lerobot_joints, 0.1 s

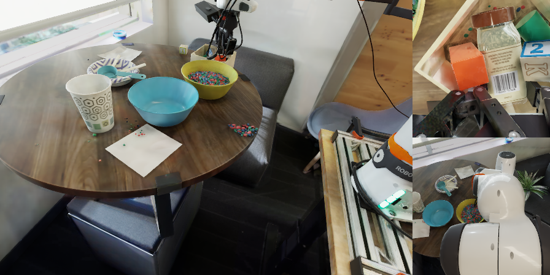R joints -8 23 -20 -108 8 129 110, 563 -283 42, -1 0 -100, 62 -79 0, 49. Camera 372 517 365, 19 -72 -67, -93 -34 10
{"j1.pos": -8.2, "j2.pos": 22.6, "j3.pos": -19.8, "j4.pos": -107.5, "j5.pos": 8.1, "j6.pos": 129.0, "j7.pos": 109.5, "grip.pos": 54}

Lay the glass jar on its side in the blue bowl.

{"j1.pos": -7.5, "j2.pos": 19.0, "j3.pos": -20.5, "j4.pos": -107.6, "j5.pos": 6.6, "j6.pos": 125.8, "j7.pos": 110.4, "grip.pos": 10}
